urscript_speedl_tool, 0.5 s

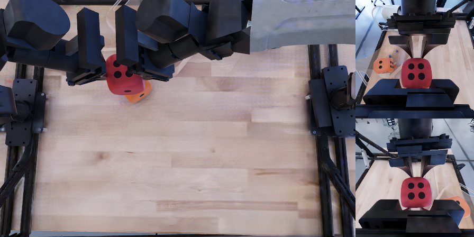R -78 518 174, -73 68 -7, -7 3 100, 24. L -178 514 172, 63 78 7, 9 2 -100, 25. Camera 695, -1 99 12, 100 1 0

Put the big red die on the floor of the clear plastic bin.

speedl(in_tool([-0.051, 0.090, -0.054, 0.21, -0.10, -0.20]), a=5) # right
rq_move(170) # right
speedl(in_tool([0.050, -0.066, 0.054, 0.21, -0.02, -0.21]), a=5) # left
rq_move(170) # left
